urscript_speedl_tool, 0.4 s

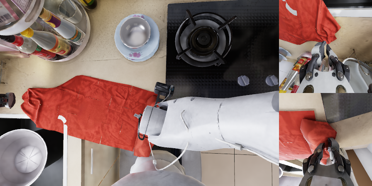R 2 686 -78, 0 100 -1, 97 -1 -25, 8. L -598 603 -16, 21 98 0, -98 21 0, 0. Camera 700, -12 99 2, 99 12 0

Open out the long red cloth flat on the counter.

speedl(in_tool([0.000, 0.000, 0.000, 0.00, 0.00, 0.00]), a=5) # right
rq_move(255) # right
speedl(in_tool([0.000, 0.000, 0.000, 0.00, 0.00, 0.00]), a=5) # left
rq_move(255) # left
